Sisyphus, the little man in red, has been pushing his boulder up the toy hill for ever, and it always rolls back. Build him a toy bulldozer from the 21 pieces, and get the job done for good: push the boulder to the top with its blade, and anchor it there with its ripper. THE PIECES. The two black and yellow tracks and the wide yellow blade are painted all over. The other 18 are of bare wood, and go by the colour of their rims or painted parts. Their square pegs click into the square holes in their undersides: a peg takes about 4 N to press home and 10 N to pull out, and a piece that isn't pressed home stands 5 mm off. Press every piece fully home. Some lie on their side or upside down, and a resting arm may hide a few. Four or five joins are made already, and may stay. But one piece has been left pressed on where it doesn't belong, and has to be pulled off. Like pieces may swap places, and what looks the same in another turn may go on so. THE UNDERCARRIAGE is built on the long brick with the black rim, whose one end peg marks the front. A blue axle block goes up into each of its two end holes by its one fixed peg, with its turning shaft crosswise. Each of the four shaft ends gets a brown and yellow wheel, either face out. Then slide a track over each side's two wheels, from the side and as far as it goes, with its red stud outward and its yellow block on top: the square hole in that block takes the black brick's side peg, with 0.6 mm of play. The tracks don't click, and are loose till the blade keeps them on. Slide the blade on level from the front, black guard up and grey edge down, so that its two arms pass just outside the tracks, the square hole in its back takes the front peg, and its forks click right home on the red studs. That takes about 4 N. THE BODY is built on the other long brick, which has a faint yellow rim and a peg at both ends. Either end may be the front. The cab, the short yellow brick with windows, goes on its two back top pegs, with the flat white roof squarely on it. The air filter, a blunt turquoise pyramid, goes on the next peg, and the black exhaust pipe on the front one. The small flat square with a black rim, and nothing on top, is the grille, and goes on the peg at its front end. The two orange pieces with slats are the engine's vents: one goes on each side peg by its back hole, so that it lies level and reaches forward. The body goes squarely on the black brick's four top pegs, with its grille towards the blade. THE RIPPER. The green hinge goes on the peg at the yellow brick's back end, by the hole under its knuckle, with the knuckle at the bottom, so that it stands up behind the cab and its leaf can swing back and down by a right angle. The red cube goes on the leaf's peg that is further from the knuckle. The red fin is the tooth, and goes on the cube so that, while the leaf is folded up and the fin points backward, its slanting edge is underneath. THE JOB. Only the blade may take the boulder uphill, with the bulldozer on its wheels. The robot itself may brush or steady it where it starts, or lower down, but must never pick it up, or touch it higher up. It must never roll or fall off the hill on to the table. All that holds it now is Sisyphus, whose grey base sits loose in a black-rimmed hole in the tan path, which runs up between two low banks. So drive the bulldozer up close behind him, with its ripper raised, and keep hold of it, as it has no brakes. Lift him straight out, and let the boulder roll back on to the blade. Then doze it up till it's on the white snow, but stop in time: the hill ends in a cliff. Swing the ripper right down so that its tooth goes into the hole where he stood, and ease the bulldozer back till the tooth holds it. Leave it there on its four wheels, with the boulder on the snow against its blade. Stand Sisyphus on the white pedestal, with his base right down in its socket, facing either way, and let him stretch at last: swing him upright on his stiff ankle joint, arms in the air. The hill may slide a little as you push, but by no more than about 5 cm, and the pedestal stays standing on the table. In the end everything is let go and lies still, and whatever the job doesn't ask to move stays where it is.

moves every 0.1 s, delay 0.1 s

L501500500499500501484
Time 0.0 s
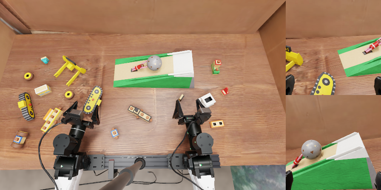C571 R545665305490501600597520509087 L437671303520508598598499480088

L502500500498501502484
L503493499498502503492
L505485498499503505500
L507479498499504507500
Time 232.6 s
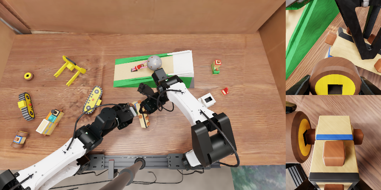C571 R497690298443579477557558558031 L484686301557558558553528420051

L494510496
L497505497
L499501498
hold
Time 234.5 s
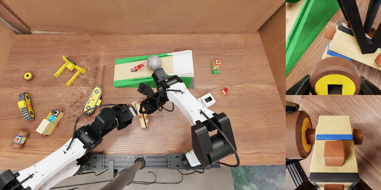C571 R497690298443579477557558558031 L483688300557560557552527419051

L500494499507506505490
L502494501507506504490
L502494502506504503490
L502495502504503501490
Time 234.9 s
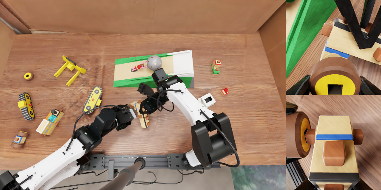C571 R497690298443579477557558558031 L483688299556560556548532418051

L502495503503502500490
L502495503
L503495502
L503495502
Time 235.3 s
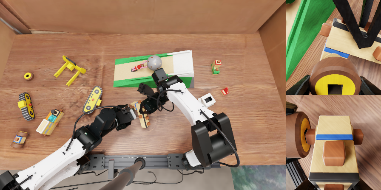C571 R497690298443579477557558558031 L483688299556561556547533418051

L503495502
L503495502
L503495502
L503495502
L503495502
L502497501
L501498501
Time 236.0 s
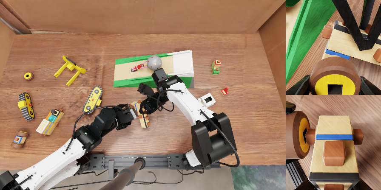C571 R497690298443579477557558558031 L483687300557560557547534418051

L501498501
L502498501
L502498500
L502498501
L501498501
L501498501
L502498500
L502498500
L502498500
L502498501
L503497502
L503497502
L503498502
L502500502
L502500501
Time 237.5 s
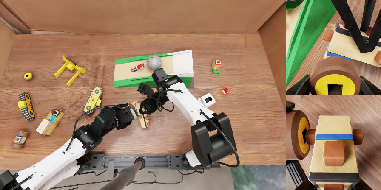C571 R497690298443579477557558558031 L483687300557559557547534418051

L501502500
L500503499
L499503500
L497505501
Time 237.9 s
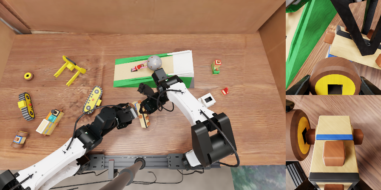C571 R497690298443579477557558558031 L484686301557558558547534419051

L500501502
L503497503
L504497500
L505499497
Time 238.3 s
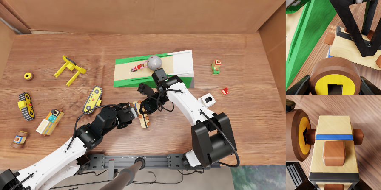C571 R497690298443579477557558558031 L484686301557559557546534418051

L500507494
L497511493
L493512496
L490514497498499502490
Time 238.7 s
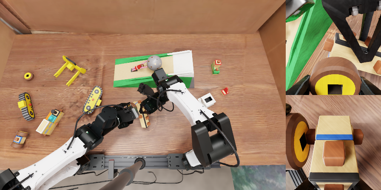C571 R497690298443579477557558558031 L486684301559557557546535418051

L491511499497499502490
L493507501498499502490
L497506499498499502490
L501504497
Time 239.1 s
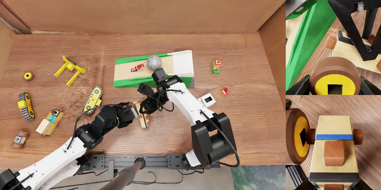C571 R497690298444579477557558558031 L485685301558557558547535419051

L500505496
L499507495
L497508496
L495509497
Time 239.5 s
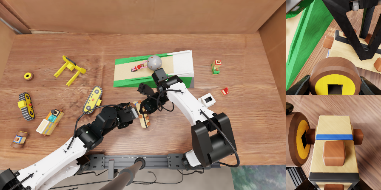C571 R497690298444579477557558558031 L485685301558558557546534418051

L495508499
L495507500
L496507499
L497506499
L497506499
L497507499
L497507499
L496507499
L496507499
L496507499
L497507498
L497507498
L496507499
L496507499
L496507499
L497507498
L497507498
L496507499
L496507499
L497507499
L497507498
L497503498
L498498498500500500490
L495504497498498499490
L492507496497497498490
L490512495495496498490
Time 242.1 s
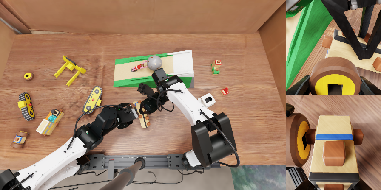C571 R497690298443579477557558558031 L485685300558558557546534418051

L489515493495496499490
L489518493494496500490
L491516493495497500490
L492513495496498500490
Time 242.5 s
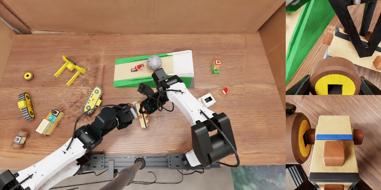C571 R497690298443579477557558558031 L484686300558558557548532418051

L495508497498498499490
L497503500
L497504499
L497504499
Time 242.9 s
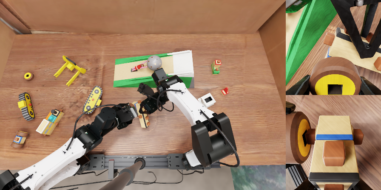C571 R497690298443579477557558558031 L484686300558558557549531419051

L497504499
L497504499
L497504499
L497504499
L497504499
L497504499
L498504498
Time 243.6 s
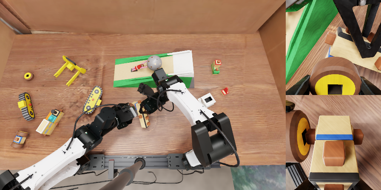C571 R497690298443579477557558558031 L484686301558558557550530419051

L499504498
L499504498
L499504498
L499504498
L496508494
L494512492498500501490
L493515490497500502490
L495512492
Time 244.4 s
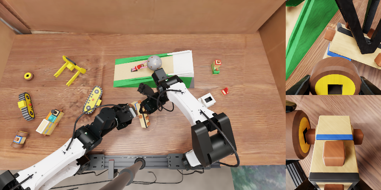C571 R497690298443579477557558558031 L483687300557559557550529419051

L496508494
L497507495
L500500499500501500490
L503494502501501499490
L503494502
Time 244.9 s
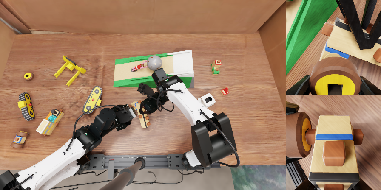C571 R497690298443579477557558558031 L483688299557560556550529419051

L503494502
L503494502
L503494503
L502494503
L503494503
L503494502
L503494502
L503494502
L503494502
L503494502
L503494502
L502495502
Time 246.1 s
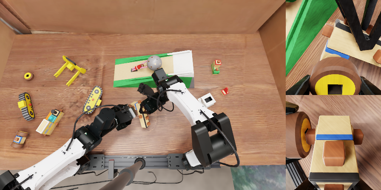C571 R497690298443579477557558558031 L483687300557559556550529419051

L501498501
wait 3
L501500500
hold
L502500501
L502501501
L502501501
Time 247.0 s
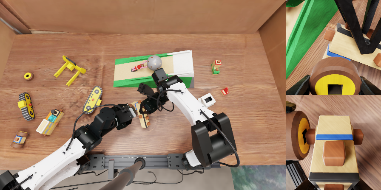C571 R497690298443579477557558558031 L483687300558559557550529419051

L501501500
L501502500
L500504499
L499503500
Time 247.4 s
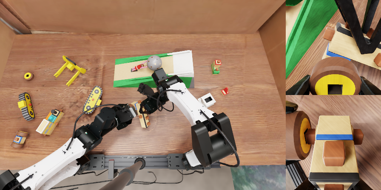C571 R497690298443579477557558558031 L483687300558559557550529419051

L497505501
L499502502
L502498503
L504498500
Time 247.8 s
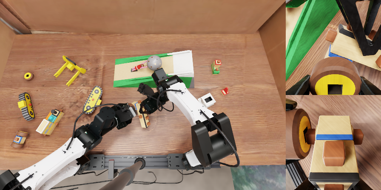C571 R497690298443579477557558558031 L483687301558559557551528419051

L505499497
L501506494
L498511493
L494511497
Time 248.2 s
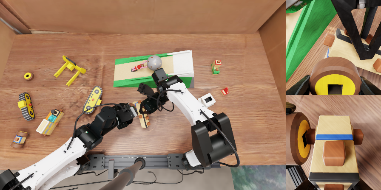C571 R497690298443579477557558558031 L485685301559558556550529418051

L491514498
L492511499498499503490
L494508500498499503490
L498506498498500503490
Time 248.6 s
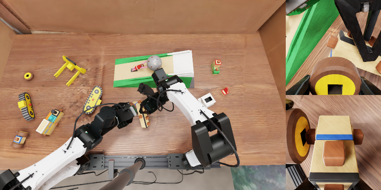C571 R497690298443579477557558558031 L484685301559557557551529419051

L501502499
L502503498
L501504497
L498507497
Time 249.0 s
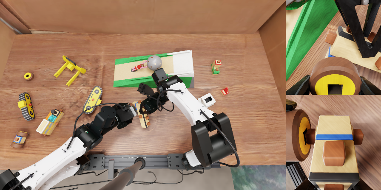C571 R497690298443579477557558558031 L484686301558559556550528418051

L496508498
L496507499
L496507499
L497506499
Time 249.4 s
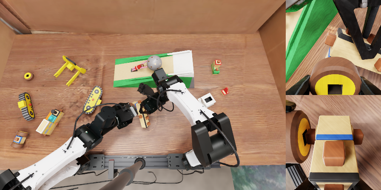C571 R497690298443579477557558558031 L484686301558558556550529418051

L498505499
L498506499
L498506498
L498507498
L498507498
L498507498
L498507498
L498507498
L497507499
L497506499
L497506498
L497506498
L498506498
L497506498
L497506498
L497506498
L497506498
L497506498
L498502498
L499497498500500500490
